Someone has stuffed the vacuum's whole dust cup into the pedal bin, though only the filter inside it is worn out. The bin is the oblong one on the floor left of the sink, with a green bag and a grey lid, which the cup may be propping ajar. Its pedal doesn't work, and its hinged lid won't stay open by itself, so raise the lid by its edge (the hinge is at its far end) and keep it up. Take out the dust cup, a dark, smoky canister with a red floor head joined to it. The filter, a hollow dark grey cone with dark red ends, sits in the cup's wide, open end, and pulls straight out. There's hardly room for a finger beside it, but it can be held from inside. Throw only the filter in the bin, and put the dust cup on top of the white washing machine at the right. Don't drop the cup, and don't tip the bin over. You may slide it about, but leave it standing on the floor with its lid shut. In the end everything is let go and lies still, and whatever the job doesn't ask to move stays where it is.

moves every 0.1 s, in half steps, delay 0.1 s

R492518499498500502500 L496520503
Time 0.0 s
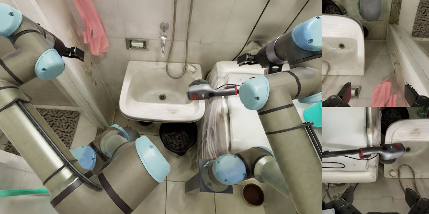C561 R596633377502587550400500505087 L411636386502589546400501502088

R481538497497500505500 L493540505498500498500
R465572495493498509500 L491578507494502499500
R454592493490496512500 L489598508490502498500
R436614492486496514500 L489628508488502498500
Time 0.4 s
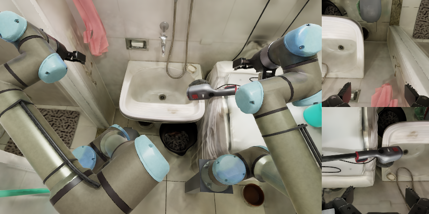C561 R593641377499588547400497505087 L410645387503590544400501503088

R422622492484498515500 L489640508487502496500
R410626492484498513500 L489652506485502496500
R408622492483498511500 L487652506485504496500
R401618491483496507500 L485650506487504496476
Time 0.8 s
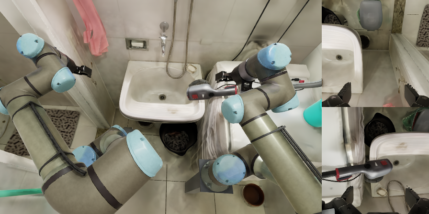C561 R579663375491592539401489504087 L408671388505593537400504504088

R399616489483496507500 L485650506487504496476
R395614488484496504500 L484650502490502498477
R395612486484498504500 L484652500488502498492
R392610482484498502500 L487652496490502498500
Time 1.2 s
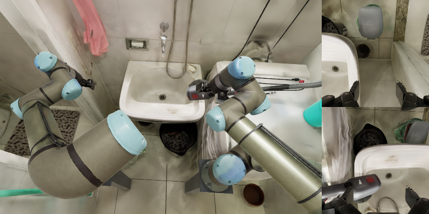C561 R560684374486595529401485503087 L405698389508595529400506506064

R393610478484498502500 L489652496489502496500
R393610474486498502500 L492650489489502496500
R394610472486500504500 L492650487487502496500
R398610467486500504472 L494650485487502496500
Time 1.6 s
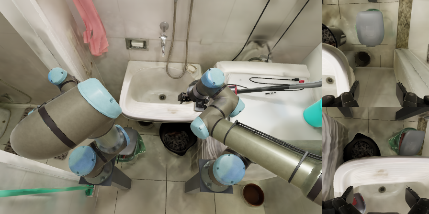C561 R541704370484597520401484503087 L403726388510597523401509506064

R401610463484500504472 L494652487487502496500
R404612458484500504474 L494650487487502496500
R408616456484500504491 L490652487487502496500
R414620453487500506500 L492650485487502496500
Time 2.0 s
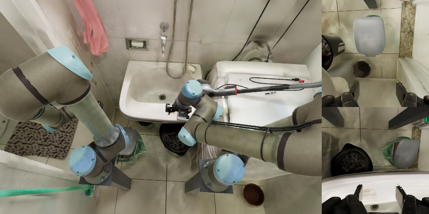C561 R522724363481598511402481505059 L401753386513598515401512507064

R417622450485502508500 L490650485490502498500
R425624449485502510500 L494646475492500499500
R431628448484504513500 L498646464
R441632448482504517500 L509622452500498500500
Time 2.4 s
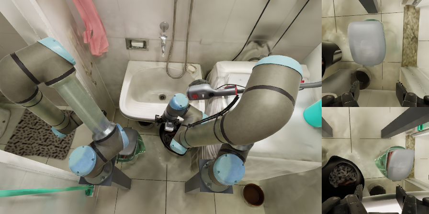C561 R507746355476597503403476508060 L400780383514599509401514507064

R446634450481506519500 L514600447502498502500
R458640452484506525500 L517562453505498503500
R463644457484506529500 L516544461
R481648467487508534500 L509518478
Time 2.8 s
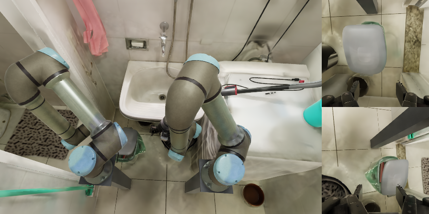C561 R498771346463592494408464514060 L402797374513599511401512506064

R488648476489510536500 L504510489
R500652486497514535500
R501652494501516534500
R493652507507518529500
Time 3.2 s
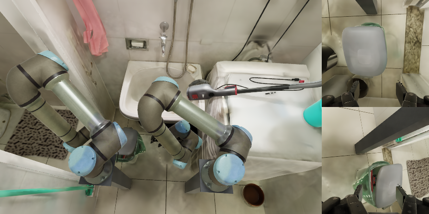C561 R495798342442581493420445522060 L403799372512599511401512506064

R484650515508518525500
R463644522509520517500
R449640526508520513500
R427630523509520509500
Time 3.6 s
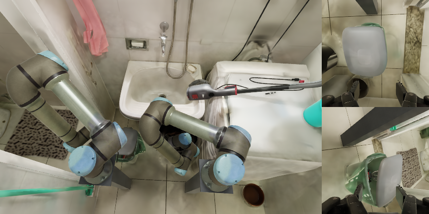C561 R491824345431572505432432528060 L403799372512599511401512506064

R419626523509520507500
R405616511509520505500
R399612503509522503500
R394606484510522502500
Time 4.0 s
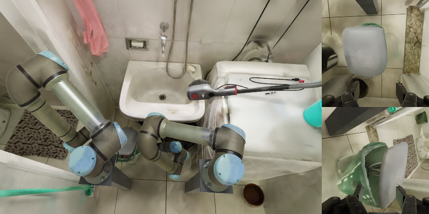C561 R475847349429568518439428532060 L403799372512599511401512506064

R396604471511522504500
R405600448513520508500
R413598435515520508500
R441586422518518509500
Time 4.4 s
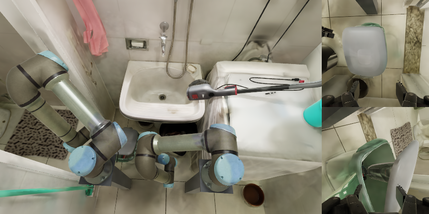C561 R456865343430564533446423534060 L403799372512599511401512506064

R464574423518516509500
R486552437514510510500
R491538455509508507500
R497518480505504503500
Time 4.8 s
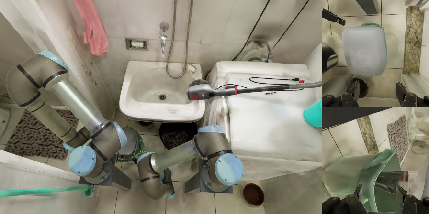C561 R450878330430556545454417531060 L403799372512599511401512506064

R498510490
hold
hold
hold
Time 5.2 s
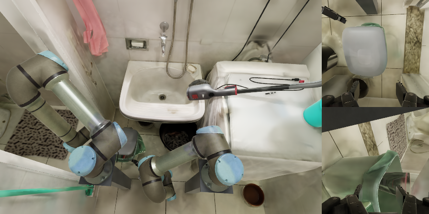C561 R449879328430554547455416530060 L403799372512599511401512506064

hold
R504482510495502505500
R507464519491504507500
R509434535482510515500
R508416541479512519500
R502410550477514522500
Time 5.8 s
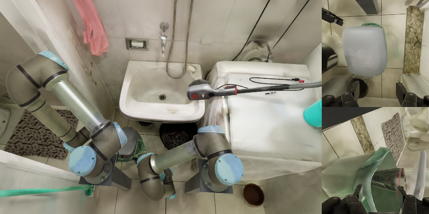C561 R451872332429553545461416537060 L403799372512599511401512506064

R494418554479512521500
R471458551486508514500
R454490545493504507500
R441514539
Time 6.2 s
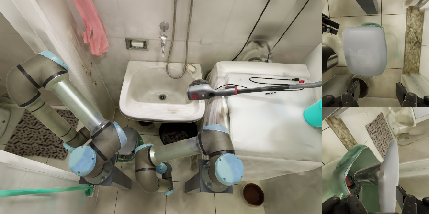C561 R449861341426550544473417549060 L403799372512599511401512506064

R443514539
R455498537497504507500
R469480533493506509500
R485458531490510516500
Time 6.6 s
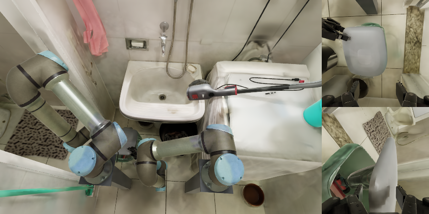C561 R440862348426549545475417551060 L403799372512599511401512506064

R488446530491512518500
R500430542491520522500
R506420554491526522500
R513418569495528523500
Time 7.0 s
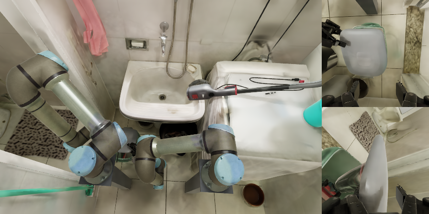C561 R439852355425544549490418557060 L403799372512599511401512506064

R516426578501528520500
R520438590507526519500
R519444594509528517500
R517456599510528515500
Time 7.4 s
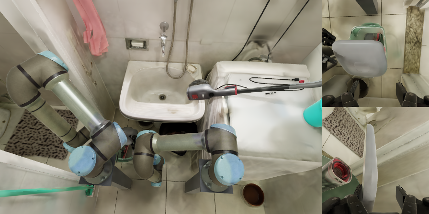C561 R442839369429534562510418556060 L403799372512599511401512506064

R518464600510528513500
R516474601508528511500
R517482599503526508500
R514492579501520504500
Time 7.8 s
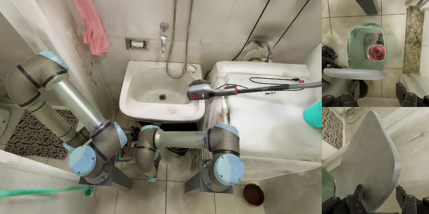C561 R445833387439525575526416548060 L403799372512599511401512506064

R511494561498514502500
R503494530500508502500
R502496514
R496496501
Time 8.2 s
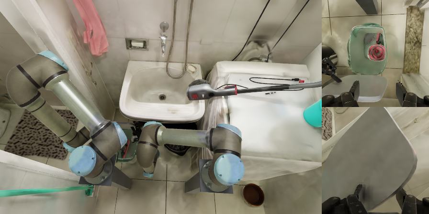C561 R447833397446524580531417546060 L403799372512599511401512506064

hold
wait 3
L506516499
L512534498499502504500
L524562496497506507500
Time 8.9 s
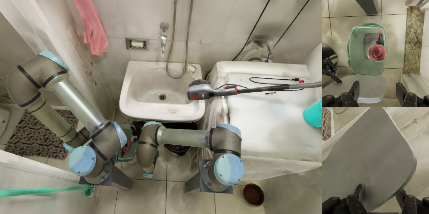C561 R447832397446524581531417546060 L404800372512599511401512506064

L530580495495508509500
L539604492494510511500
L543616491494510513500
L543624489494510511500
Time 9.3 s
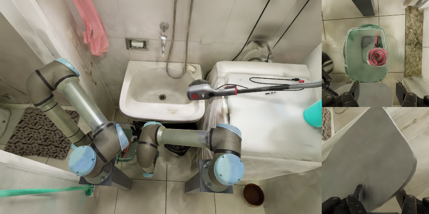C561 R447832397446524581531417546060 L409816371507599507401506510064

L539622492493508509500
L533618493493506509500
L530616495495506509500
L522612497497504507500
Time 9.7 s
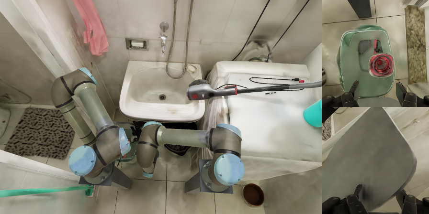C561 R447832397446524581531417546060 L417840369500600503401500516064

L518610499497502505500
L514600500
L512594500496500503500
L508570499
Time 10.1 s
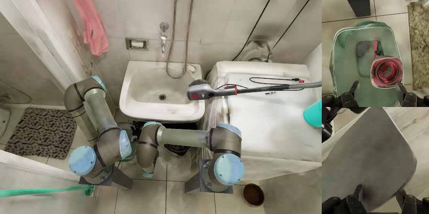C561 R447832397446524581531417546060 L419857369498600501401498516064

L506552499
L504526499
L502512502
hold
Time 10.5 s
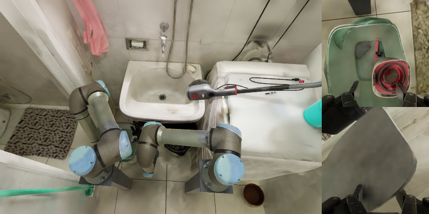C561 R447832397446524581531417546060 L420866369498600500401498516064

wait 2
L500516502
L500534502
L500552502
L500558502
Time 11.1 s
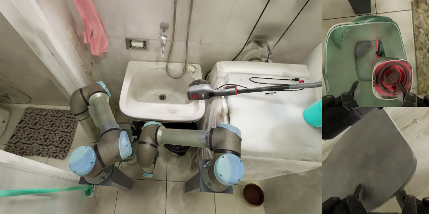C561 R447832397446524581531417546060 L420869369498600500401498516064

L501558504
L500554502
L500540502
L500530500
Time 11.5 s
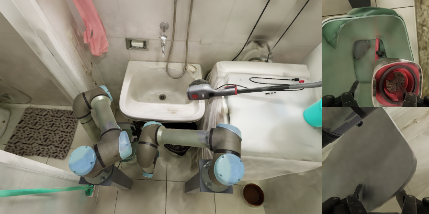C561 R447832397446524581531417546060 L420879370498600500401498516064

L500522500
L500522498
L500514498500500502460
L500506500500500502460
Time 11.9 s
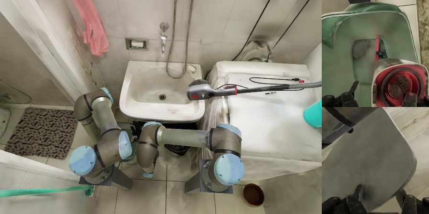C561 R447832397446524581531417546060 L420884370498600500401498516064

L500500500500500500460
L500500500500500500460
L498500502500500500466
L498500502500500500477
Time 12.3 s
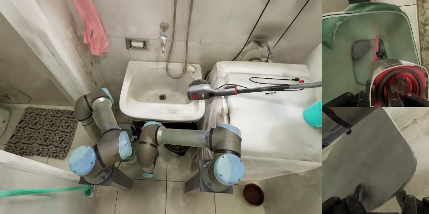C561 R447832397446524581531417546060 L420884369497600500401497516019

L500500502500500500485
L500500502500500500486
L498500502500500500486
L498500502500500500486
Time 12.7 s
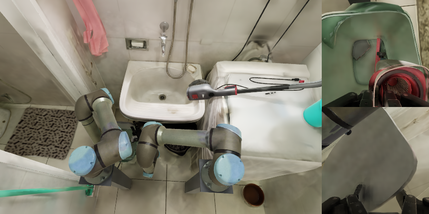C561 R447832397446524581531417546060 L421884369497600500401497516014

hold
hold
hold
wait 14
L500480502
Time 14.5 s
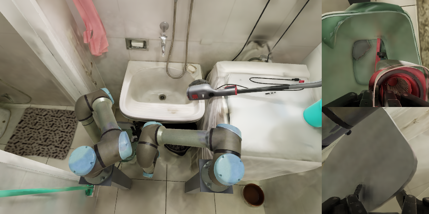C561 R447832397446524581531417546060 L421884369497600500401497516014

L500462502
L503432504
L503416504
L505396503
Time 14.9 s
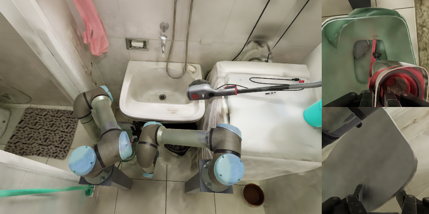C561 R447832397446524581531417546060 L421876369497600500401497516013

L503390504
L503384506500500498490
L501382506
L499378504
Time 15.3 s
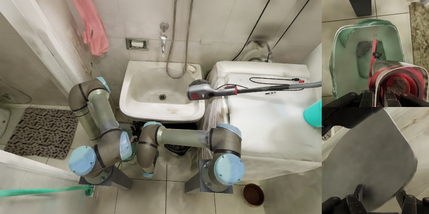C561 R447832397446524581531417546060 L422857370498600500401498516013

L494376501500500498490
L492374503
L492374501
L488370502498498498490
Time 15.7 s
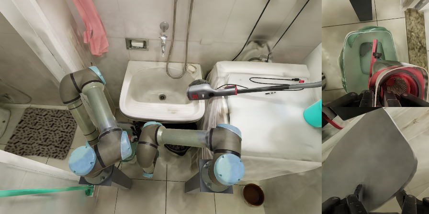C561 R447832397446524581531417546060 L421834370499600499401499516013

L482368499495498497490
L469364499491496497490
L461362494488494498490
L454360493486492500490
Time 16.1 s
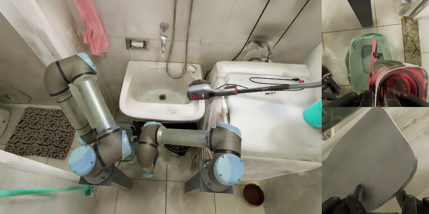C561 R447832397446524581531417546060 L417810369500600495401501515013

L454360491486492500490
L452362493488492500490
L453360495488492500490
L453360499492492499490
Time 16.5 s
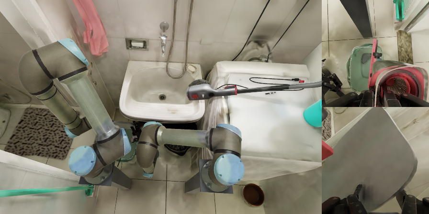C561 R447832397446524581531417546060 L409785368501599486400503510013

L455360499494492501490
L456360505498494500490
L460360506498494500490
L470358515
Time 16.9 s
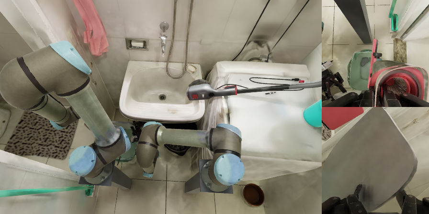C561 R447832397446524581531417546060 L401760368502598482400503505013

L477360520502498498490
L485376523
L489392522
L494424515
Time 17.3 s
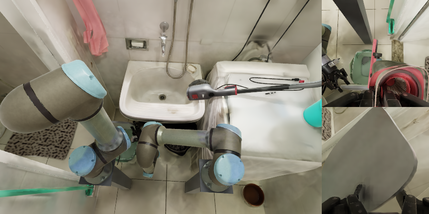C561 R447832397446524581531417546060 L397736371504598483400504504013

L496442513
L499474506
L499486504
hold
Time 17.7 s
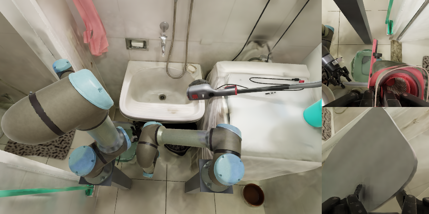C561 R447832397446524581531417546060 L396726373504598483400504504013

hold
R497502480500494500500 L502482502502498498490
R494504460500490498500 L503464504
R491510427499480496500 L503432508504496499490
R490516410499476494500 L505416507504496499490
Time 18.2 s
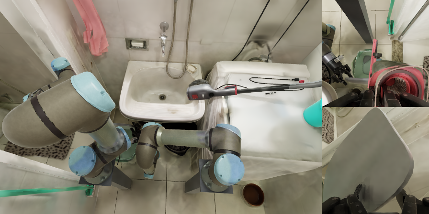C561 R445832392443524578529417547060 L397722373505598483400505503013

R484524397495472491500 L512390510506494499490
R484532397492472487500 L516376510508494497490
R482542400489472483500 L530368514508492499490
R481548404489472483500 L543370514510492496490
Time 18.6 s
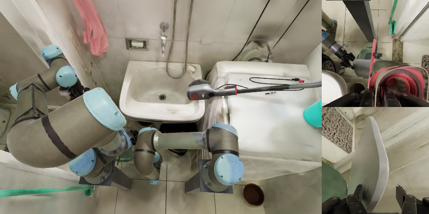C561 R443837374432531566515417554060 L399703375506599487400506500013

R482560412493472481500 L561382515508492497490
R483570418497472480500 L569388514510492496490
R489584431505474477500 L569410512508492497490
R491590439508474474500 L560422511508492497490
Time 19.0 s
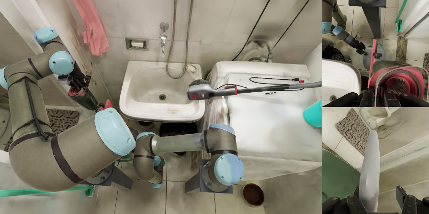C561 R439847358426541553496419558060 L410682377509599493400508495013

R496594450512476474500 L544446507506494497490
R497594456514478474500 L533458507
R499590466516480475500 L517480503
R500584472516482475500 L509490503
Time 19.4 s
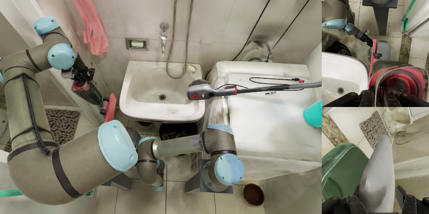C561 R437864349426550545475417549060 L418672378510599496401510492013

R503566477519482477500
R503552479523482478500
R508534485522484484500
R512528486519486489500
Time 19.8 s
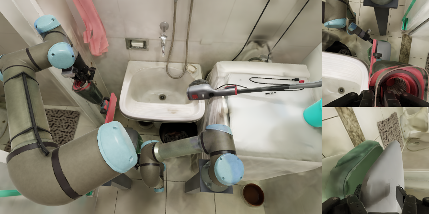C561 R437875345428554543458416535060 L418671378510599496401510492013

R522522486509492495500
R526522484504498497500
R543510477
R554502469
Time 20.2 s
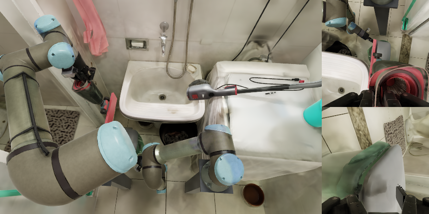C561 R440879342428554543454416528060 L418671379510599496401510492013

R572470471490500500500
R577448474482500499500
R587416503466504501500
R587402525458508502500
